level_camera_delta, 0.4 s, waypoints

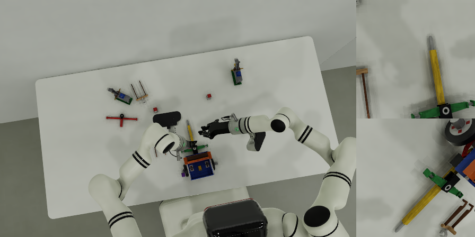R 87 1253 158, -73 69 -2, -45 -50 -74, 19. L 33 1264 98, 28 96 1, 96 -28 8, 10. Camera 1385, -1 99 16, 100 1 0

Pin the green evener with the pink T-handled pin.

R481542526479526500501 L521529502506501530490
